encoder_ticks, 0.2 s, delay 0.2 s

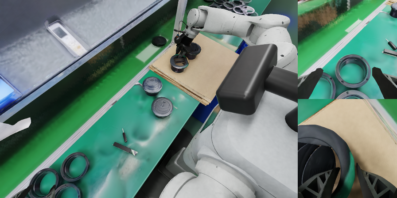R joints -54 -12 42 -75 17 24 67, 394 -470 85, 16 22 -96, 79 -61 -1, 32. L joints 126 -18 -125 -78 -38 6 -74, 368 451 202, 47 -61 -64, -79 -62 0, 82. Camera 109 197 755, 30 -38 -87, -78 -62 0
1433,1908,2527,1199,2246,2321,2806,32,3487,1840,621,1156,1613,2121,1202,82

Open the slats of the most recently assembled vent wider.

1464,1942,2542,1145,2244,2368,2847,32,3487,1840,621,1156,1613,2121,1202,82
